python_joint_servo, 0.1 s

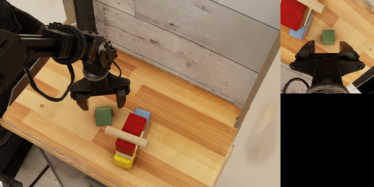R joints 8 15 35 2 38 -30, 278 25 53, 3 0 -100, -56 83 -2, 51. Camera 17 -193 645, 44 24 -86, 48 -88 0
arm.servo_j([0.132, 0.263, 0.611, 0.039, 0.669, -0.516])
arm.gripper.move(0.051)

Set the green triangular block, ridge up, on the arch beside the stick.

arm.servo_j([0.137, 0.294, 0.620, 0.050, 0.654, -0.513])
